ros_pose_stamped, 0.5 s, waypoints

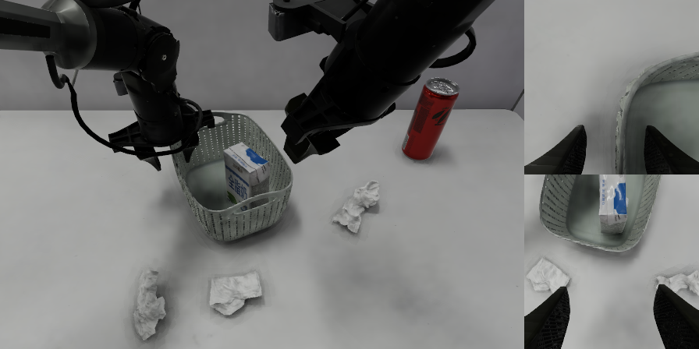R 318 -52 222, 34 29 -89, 66 -75 1, 56. L 447 148 75, 26 5 -96, 37 -93 5, 39. Camera 25 3 448, 72 0 -70, 1 -100 1
right_pose: {position: {x: 0.3181, y: -0.0520, z: 0.2219}, orientation: {x: -0.910, y: -0.345, z: -0.218, w: 0.079}}
right_gripper: {position: 0.0557}
left_pose: {position: {x: 0.4474, y: 0.1484, z: 0.0755}, orientation: {x: -0.973, y: -0.189, z: -0.134, w: 0.002}}
left_gripper: {position: 0.0388}

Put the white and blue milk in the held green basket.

right_gripper: {position: 0.0563}
left_pose: {position: {x: 0.4361, y: 0.1435, z: 0.1463}, orientation: {x: -0.973, y: -0.185, z: -0.136, w: -0.003}}
left_gripper: {position: 0.0504}
